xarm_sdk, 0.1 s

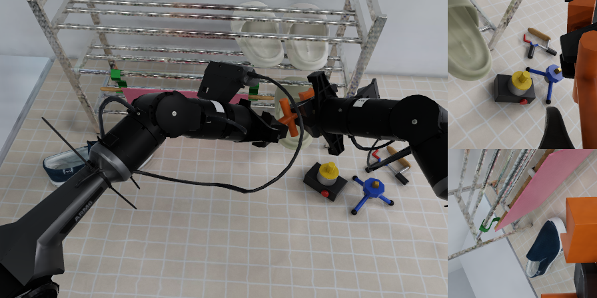R 430 -83 301, 53 62 -58, -43 -40 -81, 13. L 389 -41 304, 40 -72 -56, -62 -66 42, 37. Camera 10 11 764, 58 5 -81, 8 -100 0
right.set_servo_cartesian([429.5, -83.4, 300.5, -125.5, 3.1, -42.8])
right.set_gripper_position(114)
left.set_servo_cartesian([389.3, -40.9, 303.8, 143.5, -45.6, -15.1])
left.set_gripper_position(318)

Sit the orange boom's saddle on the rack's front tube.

right.set_servo_cartesian([429.5, -83.4, 300.4, -125.4, 3.2, -42.9])
right.set_gripper_position(0)
left.set_servo_cartesian([391.8, -50.3, 303.7, 143.7, -46.8, -15.8])
left.set_gripper_position(323)
